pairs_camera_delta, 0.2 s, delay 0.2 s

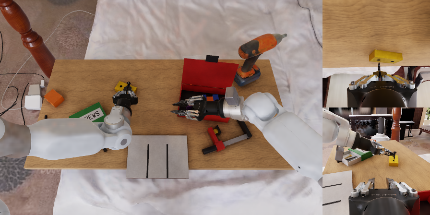R 49 2 884, -87 0 49, 27 -84 48, 30. L -131 -87 971, 2 -57 82, -100 -1 1, 5. Camera 987, -1 -50 -87

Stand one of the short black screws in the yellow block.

R: position x=+0 y=+0 z=+0 grip=+1 | L: position x=+2 y=+11 z=+17 rotation rx=-0.1 ry=-0.1 rz=+0.1 grip=-5
